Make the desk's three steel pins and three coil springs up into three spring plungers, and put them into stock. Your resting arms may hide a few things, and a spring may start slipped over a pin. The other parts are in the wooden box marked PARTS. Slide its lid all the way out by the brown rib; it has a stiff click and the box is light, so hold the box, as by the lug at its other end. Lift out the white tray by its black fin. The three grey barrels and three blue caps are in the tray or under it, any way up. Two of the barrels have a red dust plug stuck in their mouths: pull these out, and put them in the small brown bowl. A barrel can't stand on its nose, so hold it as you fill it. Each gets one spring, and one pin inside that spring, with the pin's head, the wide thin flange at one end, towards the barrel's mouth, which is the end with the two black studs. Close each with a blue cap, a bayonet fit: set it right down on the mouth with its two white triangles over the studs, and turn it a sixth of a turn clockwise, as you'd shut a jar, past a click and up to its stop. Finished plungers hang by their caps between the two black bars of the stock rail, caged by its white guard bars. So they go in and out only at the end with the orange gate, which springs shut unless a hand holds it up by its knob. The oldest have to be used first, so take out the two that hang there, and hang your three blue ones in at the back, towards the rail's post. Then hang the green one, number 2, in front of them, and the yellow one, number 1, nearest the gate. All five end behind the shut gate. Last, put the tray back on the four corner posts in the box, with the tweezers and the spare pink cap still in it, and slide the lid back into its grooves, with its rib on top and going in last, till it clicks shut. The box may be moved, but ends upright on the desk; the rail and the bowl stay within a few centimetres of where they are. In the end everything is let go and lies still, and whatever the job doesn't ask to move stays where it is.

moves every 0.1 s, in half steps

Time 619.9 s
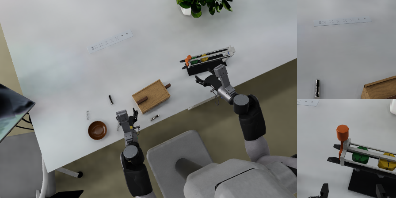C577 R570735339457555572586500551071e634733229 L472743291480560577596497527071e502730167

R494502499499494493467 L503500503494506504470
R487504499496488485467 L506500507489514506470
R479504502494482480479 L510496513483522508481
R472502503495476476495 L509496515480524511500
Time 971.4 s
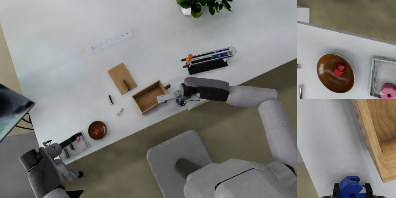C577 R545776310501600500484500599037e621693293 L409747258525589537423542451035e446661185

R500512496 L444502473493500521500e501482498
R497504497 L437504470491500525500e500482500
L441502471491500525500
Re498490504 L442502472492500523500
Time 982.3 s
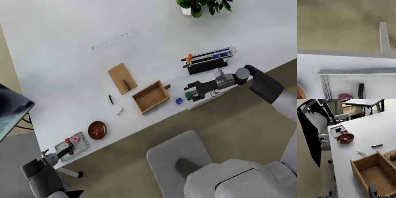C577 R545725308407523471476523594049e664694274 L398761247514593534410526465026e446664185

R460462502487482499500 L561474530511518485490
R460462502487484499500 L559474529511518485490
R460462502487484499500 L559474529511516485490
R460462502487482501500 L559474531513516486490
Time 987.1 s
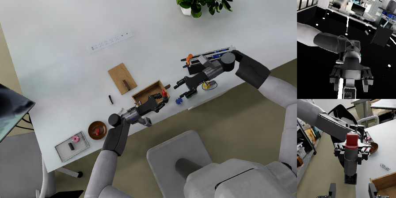C577 R534715308415518451459537584049e649687288 L522712303586471543469537588026e456690208

hold
hold
hold
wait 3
R481504489
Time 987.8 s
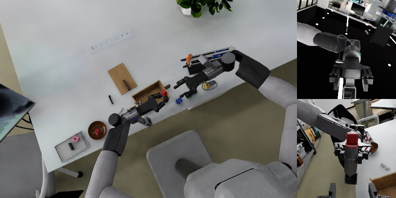C577 R533715308415518451460536584049e649687289 L522712303586471543469536588026e456690208

R462506477
R455506464
R461508469
R468508475
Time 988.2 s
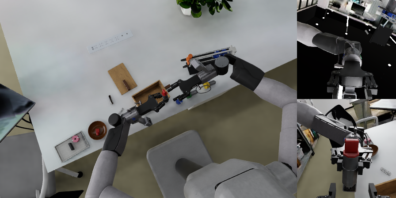C577 R526716304414518452460536584049e646689289 L522712303586471543469536588026e456690208

R475506478
R480504480
R485504485
R486504487
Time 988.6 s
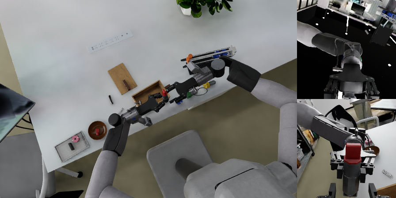C577 R522716302414518451460536584049e644690290 L522711303586471543469536588026e456690208

R490504489
R490504489
R488506488
R487504485
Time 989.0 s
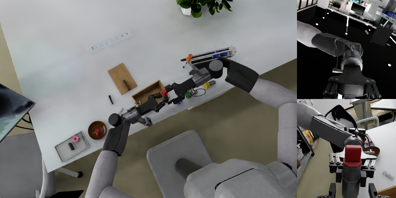C577 R520717301414518452460536584049e643690290 L522711303586471543469536588026e456690208

R491504490
R495502491498498499463
R498502495498498499463
R500502496498500499475
